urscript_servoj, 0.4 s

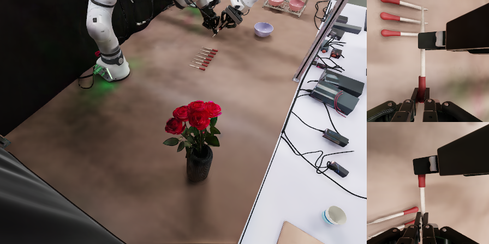R joints 43 28 19 -111 -63 138 16, 393 20 121, 54 1 -84, 84 2 54, 5. L joints -4 43 -41 -94 1 108 45, 401 101 115, -55 -10 -83, -83 -1 55, 12. Camera 847 -1140 869, -29 48 -83, 86 51 0
servoj([0.7455, 0.4910, 0.3340, -1.9385, -1.0939, 2.4080, 0.2836]) # right
rq_move(240) # right
servoj([-0.0751, 0.7458, -0.7224, -1.6467, 0.0147, 1.8802, 0.7915]) # left
rq_move(220) # left

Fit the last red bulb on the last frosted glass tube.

servoj([0.7458, 0.4928, 0.3346, -1.9371, -1.0945, 2.4075, 0.2834]) # right
rq_move(255) # right
servoj([-0.0979, 0.7630, -0.7210, -1.6164, 0.0187, 1.8741, 0.7759]) # left
rq_move(255) # left
